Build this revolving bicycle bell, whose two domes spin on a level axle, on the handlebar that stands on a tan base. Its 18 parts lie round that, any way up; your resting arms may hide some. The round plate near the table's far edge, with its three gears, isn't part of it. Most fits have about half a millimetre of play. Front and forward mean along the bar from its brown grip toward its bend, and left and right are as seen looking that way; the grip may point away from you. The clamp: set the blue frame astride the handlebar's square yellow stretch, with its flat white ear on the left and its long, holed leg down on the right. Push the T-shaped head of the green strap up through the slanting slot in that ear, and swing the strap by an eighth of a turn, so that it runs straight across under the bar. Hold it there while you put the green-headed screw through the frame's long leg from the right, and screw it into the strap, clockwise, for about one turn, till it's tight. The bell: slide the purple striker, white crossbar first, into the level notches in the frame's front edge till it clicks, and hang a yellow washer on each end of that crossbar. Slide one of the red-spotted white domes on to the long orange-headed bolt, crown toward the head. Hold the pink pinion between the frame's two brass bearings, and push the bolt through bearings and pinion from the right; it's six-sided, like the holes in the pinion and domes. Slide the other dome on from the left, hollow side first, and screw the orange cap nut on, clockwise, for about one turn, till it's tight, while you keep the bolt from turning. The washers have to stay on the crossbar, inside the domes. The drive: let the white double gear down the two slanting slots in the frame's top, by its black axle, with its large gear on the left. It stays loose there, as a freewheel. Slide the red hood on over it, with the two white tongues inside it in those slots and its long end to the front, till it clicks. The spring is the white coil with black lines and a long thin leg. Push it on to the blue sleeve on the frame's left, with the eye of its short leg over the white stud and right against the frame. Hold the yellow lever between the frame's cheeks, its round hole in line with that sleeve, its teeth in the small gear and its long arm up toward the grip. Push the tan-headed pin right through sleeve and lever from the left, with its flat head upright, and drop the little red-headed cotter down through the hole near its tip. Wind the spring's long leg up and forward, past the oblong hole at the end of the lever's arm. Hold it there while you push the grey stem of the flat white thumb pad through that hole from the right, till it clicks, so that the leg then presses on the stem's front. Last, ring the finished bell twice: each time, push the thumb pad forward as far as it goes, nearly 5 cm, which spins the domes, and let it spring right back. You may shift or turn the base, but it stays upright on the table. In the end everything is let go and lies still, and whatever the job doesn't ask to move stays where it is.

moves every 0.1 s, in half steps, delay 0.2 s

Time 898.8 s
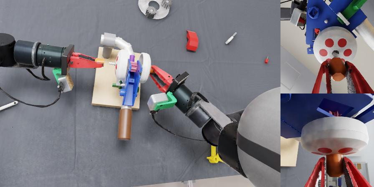C566 R539629316435519574501403526020 L506628316600499495505570572019

L508498501500502502490
L508498501
L510498501
L510498501
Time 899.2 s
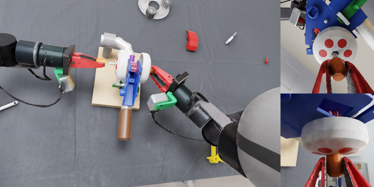C566 R539629316435519574501403526020 L507628316600499495505570571019

L508498501
L506498500
L504498500
L504498502
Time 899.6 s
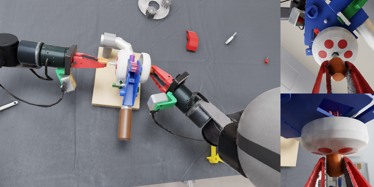C566 R539629316435519574501403526020 L508628316600499495505570571019

hold
hold
hold
hold
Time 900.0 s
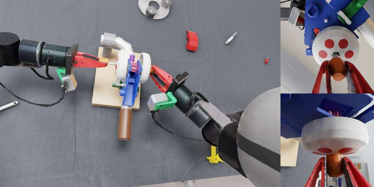C566 R539629316435519574501403526020 L508628317600499494505570572019

L500502500
L500502498
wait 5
L500502500
hold
hold
hold
hold
L502502498
L506502498
L506504498
L506504496
L506502496
L508502499
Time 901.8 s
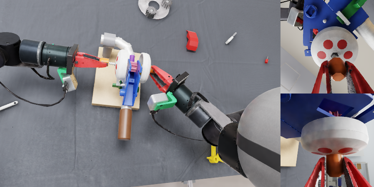C566 R539629316435519574501403526020 L509628317600499494505570572019

L508502499
L506502496
L506500496484502501490
L506500496468502502490
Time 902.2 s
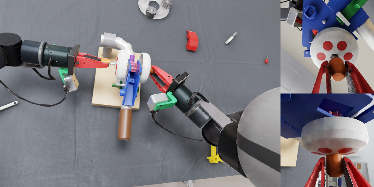C566 R539629316435519574501403526020 L509628317600499494504570572019

L508500497464502501490
L508500497466502501490
L508500497466500501490
L508500499466500501490
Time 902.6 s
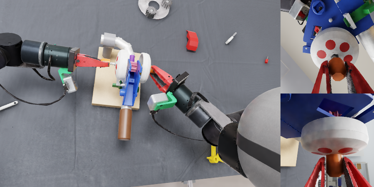C566 R539629316435519574501403526020 L509628317600499494504585552019

L504500498464500501490
L502500498464500501490
L502500498464500501490
L502500498464500501490
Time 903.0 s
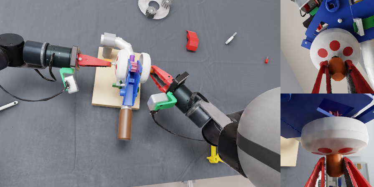C566 R539629316435519574501403526020 L511628316600499494503596528019

L502500498464500501490
L502500498466500501490
L502500498480500501490
hold
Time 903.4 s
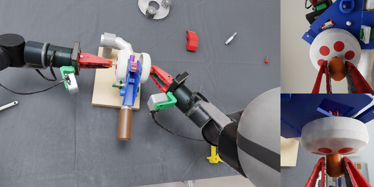C566 R539629316435519574501403526020 L511628316600499494501600502019

hold
hold
L502500498
L504500498
L504500498
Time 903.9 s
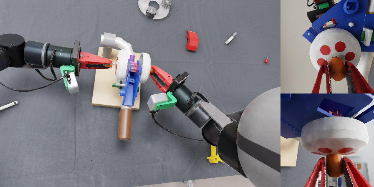C566 R539629316435519574501403526020 L511628316600499494501600500019

hold
L504500498
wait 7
L504500500546500495490
L504500500591500493490
L504500500601500493490
